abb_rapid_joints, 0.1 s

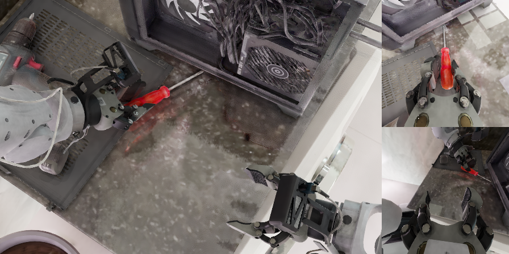R joints -61 -42 53 -118 -31 -35 30, 346 2 127, 15 95 -27, 99 -15 0, 81. L joints 143 66 -92 -94 -21 -17 37, 514 198 38, 54 -62 -58, -75 -66 1, 26. Camera 184 48 861, 33 6 -94, 18 -98 0
T_ROB_R: MoveAbsJ [-60.6,-41.9,53.3,-118.2,-31.3,-34.6,30.1], vmax, fine, tool0;
T_ROB_R: g_MoveTo 81.1;
T_ROB_L: MoveAbsJ [143.3,66.1,-92.3,-94.2,-20.6,-16.5,36.8], vmax, fine, tool0;
T_ROB_L: g_MoveTo 25.9;

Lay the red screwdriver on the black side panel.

T_ROB_R: g_MoveTo 82.2;
T_ROB_L: MoveAbsJ [141.8,63.7,-92.2,-95.6,-18.7,-16.0,36.3], vmax, fine, tool0;
T_ROB_L: g_MoveTo 0.0;
